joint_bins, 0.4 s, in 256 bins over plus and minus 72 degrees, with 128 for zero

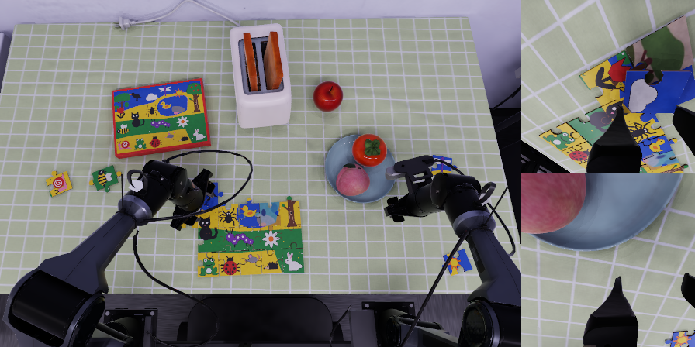R joints -11 93 -49 -1 49 -22, 263 -353 43, 0 -4 -100, 22 -98 4, 65. L joints -24 104 -63 -10 53 -79, 282 135 37, -6 -15 -99, 87 -49 2, 55. Camera 149 -3 848, 25 -1 -97, -2 -100 0

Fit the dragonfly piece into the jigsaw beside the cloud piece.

110 154 90 130 140 136 166 119 142 109 128 128 84 124
